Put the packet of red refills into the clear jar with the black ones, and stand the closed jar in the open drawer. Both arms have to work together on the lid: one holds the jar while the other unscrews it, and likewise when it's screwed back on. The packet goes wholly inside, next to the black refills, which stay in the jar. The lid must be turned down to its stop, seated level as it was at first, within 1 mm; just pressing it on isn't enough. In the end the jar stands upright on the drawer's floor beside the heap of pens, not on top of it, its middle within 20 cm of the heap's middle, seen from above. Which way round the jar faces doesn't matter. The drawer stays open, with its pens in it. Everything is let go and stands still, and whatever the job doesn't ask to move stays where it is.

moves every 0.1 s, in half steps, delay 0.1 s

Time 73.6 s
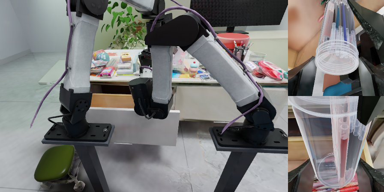C533 R502596399517503599599500483051 L502574397505600502556499417054

R494498500
R496500500500498500523
R496500502500498500523
R498500500500500500518
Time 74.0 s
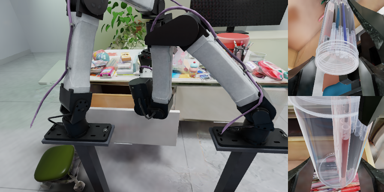C533 R500595399514503599599502486072 L502573397505600503556499417054

R506502500
R510504499500504494500
R510504499500506494500
R510502499500504494500
R504500476500504494500
R501498452500504494500
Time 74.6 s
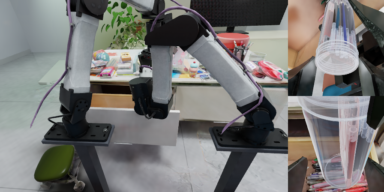C533 R500595399514502599599503486072 L502573397505600503556499417054

R505490428496502494500 L494502500
R516482411492500495500 L486502503500506500490
R529474414492502497500 L480502503500506502490
R552472431488502497500 L458498509500514502490
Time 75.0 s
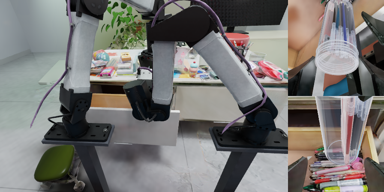C533 R497591387510504599599505490072 L501575397504600501555499416054

R580482441481498491500 L437496514500518502490
R592496458481500485500 L435494516500516500490
R574506469485498485500 L429498519500520500490
R553516475487496485500 L425502519500526502490
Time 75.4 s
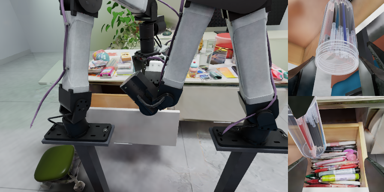C533 R505584381510510599599509490072 L492575398503600501549499413054

R547518475487494483500 L415508517498530502490
R535510482489496487500 L439504516500524502490
R525506486493498490500 L441510518500528500490
R521510489495498490500 L437518518502532500490
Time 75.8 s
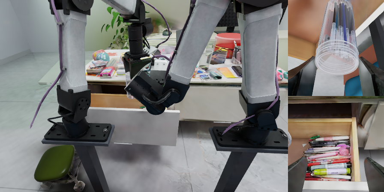C533 R508585380508514599599506491072 L480576400502600499540498408054

R521512491497498488500 L423528519500536502490
R519510491497498490500 L439520518502526502490
R519510491497500490500 L453532521504528500490
R514506493497500492500 L457548521506532500490
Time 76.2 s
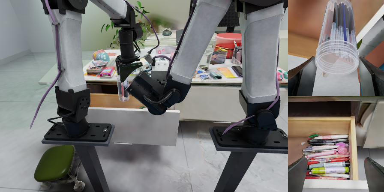C533 R509586379508515599600504491072 L470581402501600497528497404054

R510502495 L451564521504536500490
R506498498 L459576525506534500490
L476582528508532497490
L490592527508530497490
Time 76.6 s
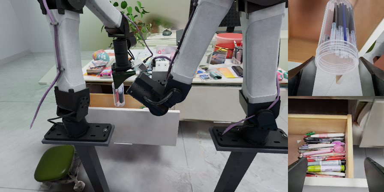C533 R510586378508516598600502491072 L464591402501600498513498401054

L493574522504522500490
L493580518502518500490
L493586516502516500490
L491596511502514500490
